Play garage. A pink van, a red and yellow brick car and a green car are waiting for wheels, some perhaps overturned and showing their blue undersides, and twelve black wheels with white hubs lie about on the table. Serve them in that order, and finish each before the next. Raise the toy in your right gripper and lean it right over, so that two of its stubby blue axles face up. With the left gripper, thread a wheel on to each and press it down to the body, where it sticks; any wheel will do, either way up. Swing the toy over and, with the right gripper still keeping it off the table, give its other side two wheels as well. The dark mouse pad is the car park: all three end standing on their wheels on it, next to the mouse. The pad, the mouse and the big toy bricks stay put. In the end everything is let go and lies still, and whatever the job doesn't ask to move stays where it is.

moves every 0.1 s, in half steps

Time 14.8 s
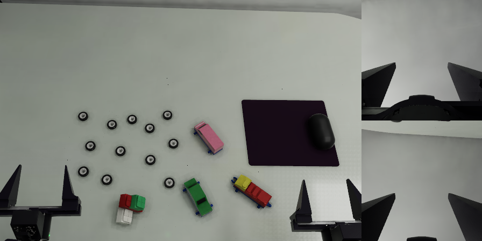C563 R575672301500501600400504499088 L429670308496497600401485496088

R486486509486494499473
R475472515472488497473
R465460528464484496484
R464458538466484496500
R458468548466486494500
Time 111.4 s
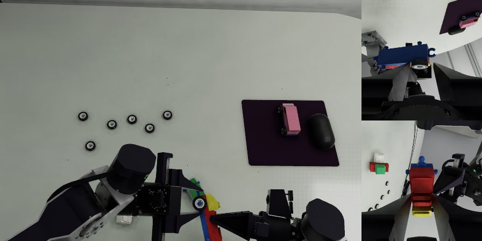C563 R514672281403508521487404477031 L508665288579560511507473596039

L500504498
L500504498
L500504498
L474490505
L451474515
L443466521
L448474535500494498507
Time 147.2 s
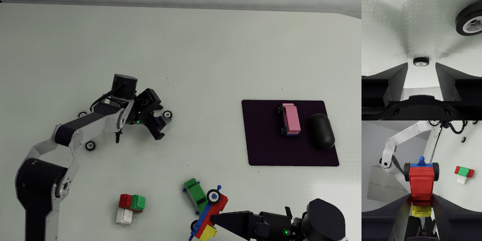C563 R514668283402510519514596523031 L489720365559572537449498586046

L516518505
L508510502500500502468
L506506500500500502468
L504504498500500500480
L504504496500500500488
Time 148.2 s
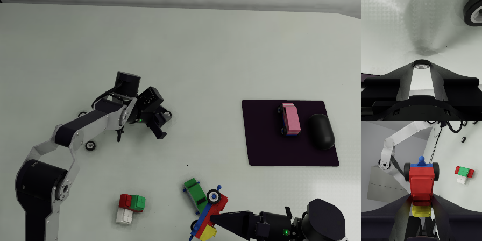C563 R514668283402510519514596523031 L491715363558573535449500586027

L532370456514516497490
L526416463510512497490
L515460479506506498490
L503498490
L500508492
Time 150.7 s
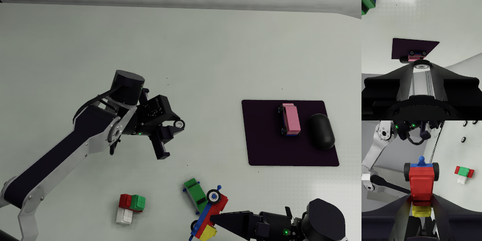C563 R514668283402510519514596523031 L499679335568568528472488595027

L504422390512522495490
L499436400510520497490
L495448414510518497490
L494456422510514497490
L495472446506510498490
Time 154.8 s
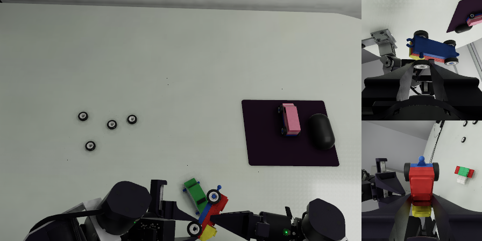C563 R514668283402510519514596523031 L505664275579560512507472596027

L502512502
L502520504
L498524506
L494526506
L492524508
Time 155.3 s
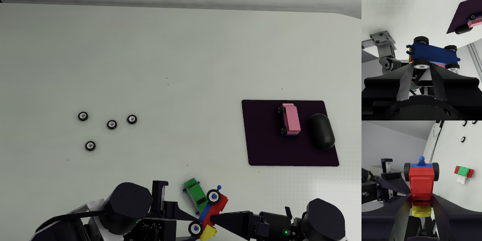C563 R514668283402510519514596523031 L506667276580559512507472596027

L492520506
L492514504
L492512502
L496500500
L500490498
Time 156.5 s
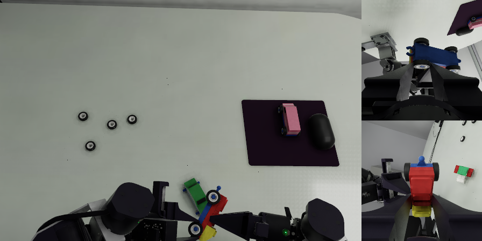C563 R514669283402510519514596523031 L506668276579561512507472596027

L496506502500500500514
L498502504500500498514
L498502502500500498510
hold
hold
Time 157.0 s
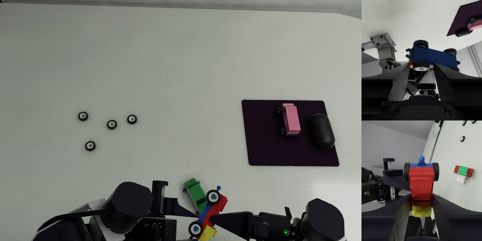C563 R514669283402510519514596523031 L506669276579561512506473596039

hold
hold
L475488511500502502500
L449476521500502504500
L447474527502498504500
R501502524490506497490 L446472535
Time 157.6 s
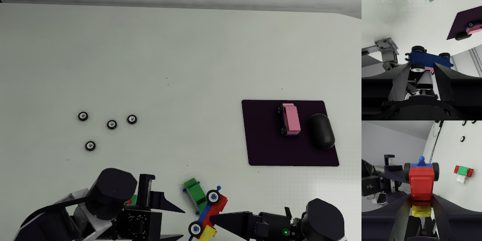C563 R514669283402510519515596522031 L498667278577563510510473596039

R505502548482512495490 L438484539502498500500
R503502556480514493490 L436490543
R505504558478516491490 L434484542500492498500
R507506560476516491490 L430480536500492494500
R507504556480516493490 L432478534500490492500
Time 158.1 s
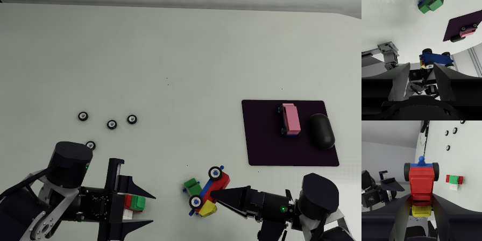C563 R516669296406520528522597504031 L483665285578562509511474596039

R511508561476518491490 L457484524500490496500
R516512571471522489490 L483492515500492498500
R511508552480516493490 L496494504
R513506547480514493490 L500496500
R521514557473518489490
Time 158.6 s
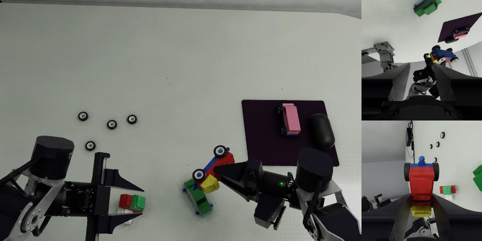C563 R519672309412533536528594482031 L480664287578561511506474596039

R530518571469524488490
R530518569467524488490
R533520564467522488490
R535520562469522488490
R539522558469524490490
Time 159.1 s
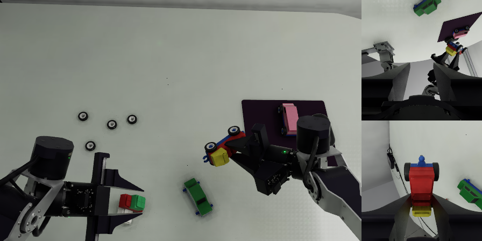C563 R527677324424551540530582452031 L480663287578561512506474596039

R541522554467522490490
R545524548467522488490
R547524548467522488490
R548524542467522488490
R550524537467522488490
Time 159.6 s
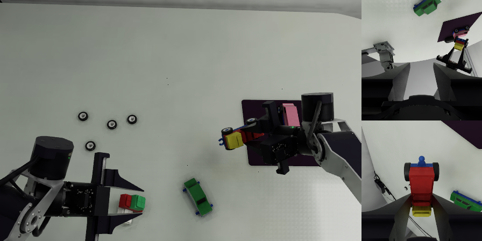C563 R538684335438569537526563427031 L480663287578561512506474596039

R552524531467522490490
R552524529467522490490
R555526523467520488490
R555524519467520488490
R557522515465520490490
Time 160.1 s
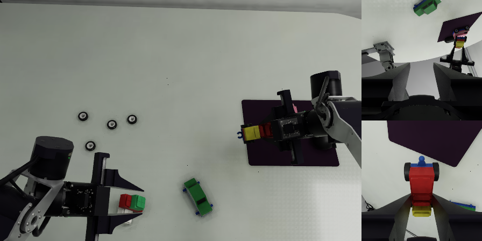C563 R552690340451583525516537409031 L480663287578561512506474596039

R557522511465520490490
R560524507465520488490
R558526501465518488490
R558536497465518490490
R554542495468516492490
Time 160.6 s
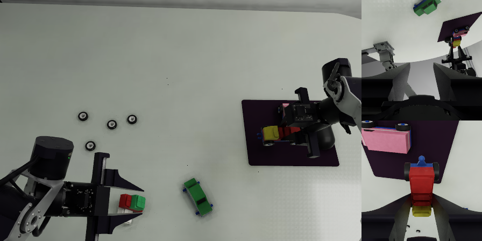C563 R566697340461592507503509400031 L480663287578561512506474596039

R538534494476510493490
R518536497488504497490
R506536498494502498490
R502538496
R502538492
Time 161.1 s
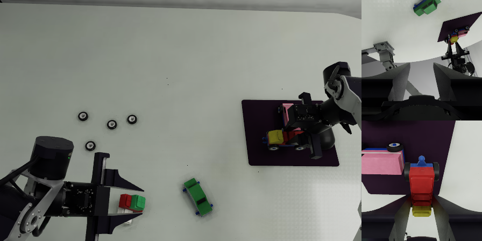C563 R570704341463593502500502400031 L480663287578561512506474596039

R501534490
R502526492
R502522492
R502522494496500498490
R502522494
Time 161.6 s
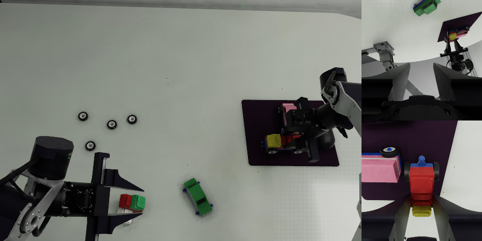C563 R570708340463593501500502400031 L480663287578561512506474596039

R502522494
R502516494
R502510494
R502506494
R502506496
R502504496
R502504496
R500504498
R500504498
hold
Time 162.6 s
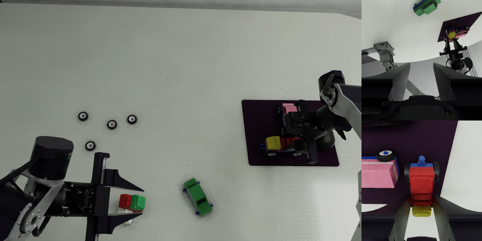C563 R570711340464593500500500400031 L480663287578561512506474596039

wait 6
R500510498
R500520498
R500524498
R500522498
R500512500
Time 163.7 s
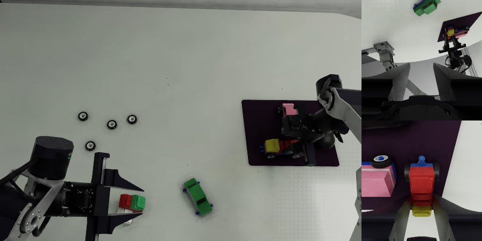C563 R570715339464593500500500400031 L480663287578561512506474596039

R500504500
hold
hold
R500504500500502500520
R500504500500502500520
R500502498498500500515
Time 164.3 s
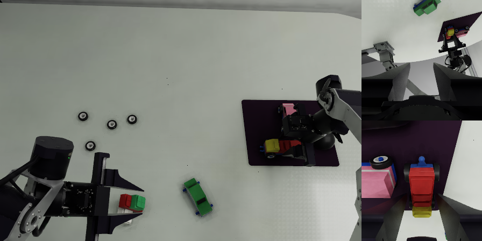C563 R570715339464593500499500400049 L480663287578561512506474596039

hold
hold
hold
hold
R496454500500502500500
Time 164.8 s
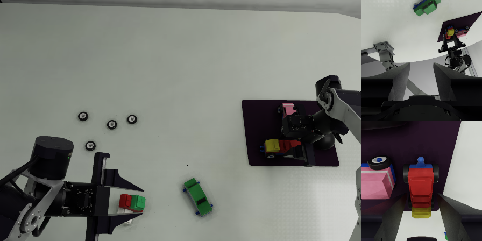C563 R570715339464593499499498400050 L480663287578561512506474596039

R492408502500504498500
R470410500500514492500
R446438493501522488500
R443470483498516492500
R444494473496520492511
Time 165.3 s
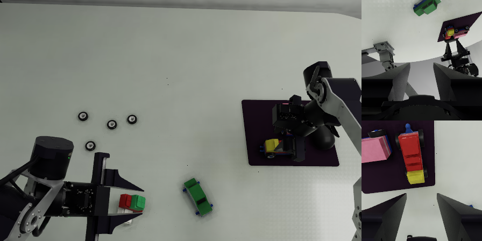C563 R561701337470595501484496401052 L480663287578561512506474596039

R442502473497530488512
R449502475500518492507
R448504471502518494500
R450508469502532492500
R454506470502518496500
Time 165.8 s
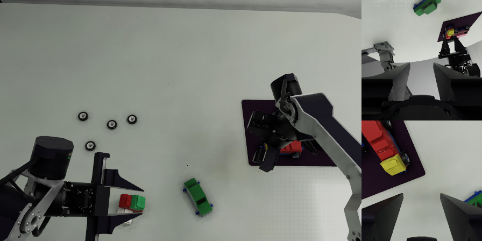C563 R549701330478597506461497408061 L480663287578561512506474596039

R454506466504518498500
R454508464504532496500
R458506468502518498500
R462506466504518500500
R460508462508534500500
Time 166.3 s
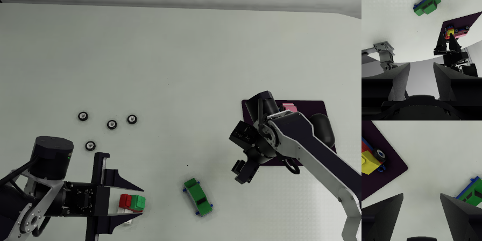C563 R541703324482598512443500418061 L480663287578561512506474596039

R443508445508534502500
R449510445508532504500
R474508465506518504500
R480506469506516504500
R480504469506522506500
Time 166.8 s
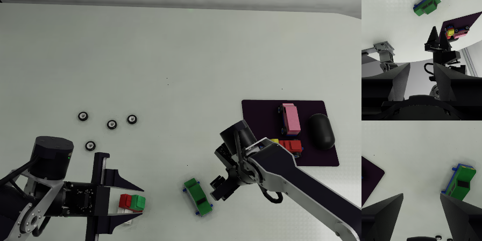C563 R530704313485596523422503437061 L480663287578561512506474596039

R474504463506518506500
R487504477504510504500
R489504483502508504500
R489502485502510506500
R489502483504510506500
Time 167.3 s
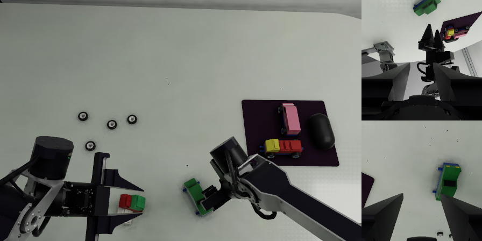C563 R527705308484595527416502445061 L480663287578561512506474596039

R491502484504508504500
R491502484502508504500
R491502484502508504500
R491502486504508504500
R493502490502504504500
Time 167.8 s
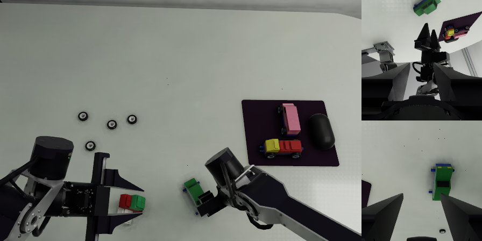C563 R524705304484594531412500452061 L480663287578561512506474596039

R498502494
hold
hold
hold
R470506502
R440512503
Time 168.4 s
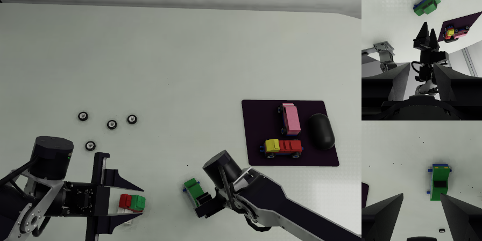C563 R522706304483594531412499453061 L480663287578561512506474596039

R442514505
R454530506
R460550508
R472542501
R490534499
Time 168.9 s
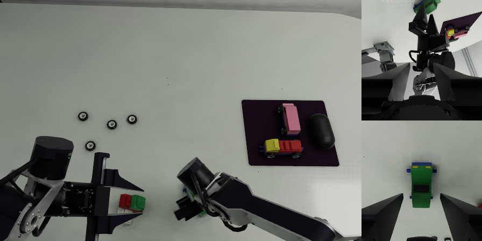C563 R512714304483594530412499452061 L480663287578561512506474596039

R496526502
R500524502
R506524496
R502510498498500500460
R500504500500500500460
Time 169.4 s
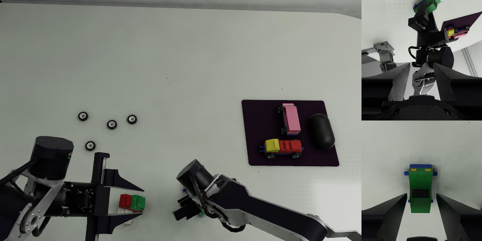C563 R512718305482593531412499452048 L480663287578561512506474596039

R500502500500500500469
R500502500500498500488
R500502500500498500487
R500502500500500500487
R500470500
R500436498
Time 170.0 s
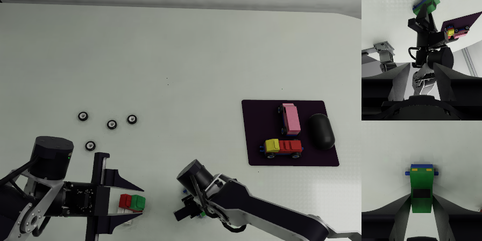C563 R513716304484594530412500452031 L480663287578561512506474596039

R498410502
R491400511504500506490
R490436507
R494470506
R498494502
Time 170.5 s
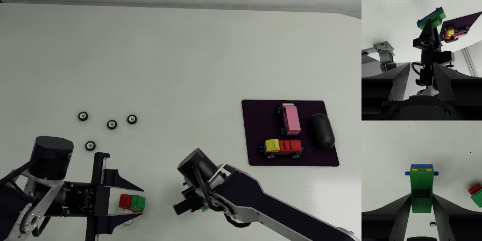C563 R512702304482593531412499452031 L480663287578561512506474596039

hold
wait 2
R494494500499506514490
R490490501497512526490
R490484503498516534490
R490484501498516536490
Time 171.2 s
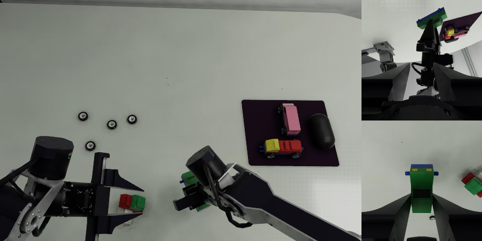C563 R510700305469590531410483460031 L480663287578561512506474596039

R492482498498514536490
R494480496498514536490
R496480498498512530490 L491512528498492502507
R496482498497508526490 L483524555496484504507
R496484496497506524490 L476534571492478504505
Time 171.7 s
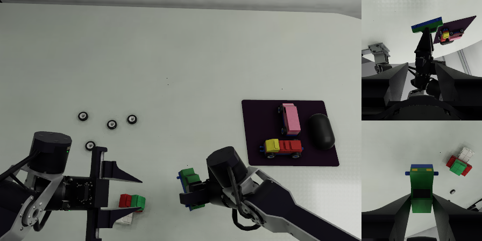C563 R508696304449580532414458470031 L478665293578561516501474597045

R500490498501504516490 L483528549492486502500
R500488498501504516490 L479532549492484502500
R498484496497506522490 L471536558492482502500
R498478496497506526490 L465542566490478505500
R500484498501504516490 L474534543490484503500
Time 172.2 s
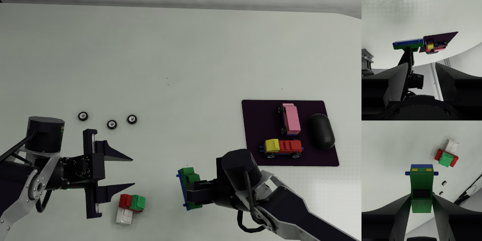C563 R507693303439572533421444475031 L473670305574563523489477597046

R500484496501502516490 L472536542492484502500
R498480492499502522490 L465540550492482502500
R500476492499504526490 L455548558488478503500
R502484494499502516490 L466538540490484503500
R504484492499502516490 L464538534490482503500
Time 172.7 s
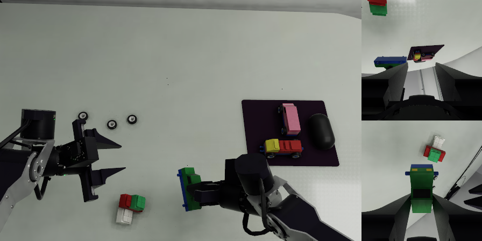C563 R507690302429562534430432478031 L466677315570565530477481595046

R501478490499502522490 L456542538490480503500
R503474490499502526490 L446550547488478503500
R504484492501500516490 L462540532490484501500
R505484490501500516490 L459540528490484501500
R503476486499498522490 L452544531490480501500
